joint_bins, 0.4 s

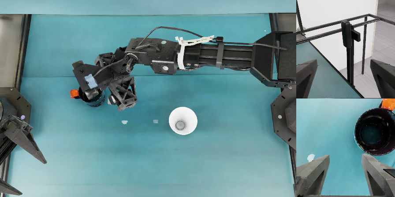R joints -11 35 -20 21 54 -48, 53 121 115, -21 44 -88, 89 46 2, 36. L joints -37 -55 70 -10 -14 10, -163 234 293, -57 -82 -4, -82 57 -1, 65. Camera -160 -2 810, 28 1 -96, 0 -100 -1

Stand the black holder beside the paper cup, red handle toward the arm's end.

126 139 116 131 137 121 138 128 128 128 128 128 128 255
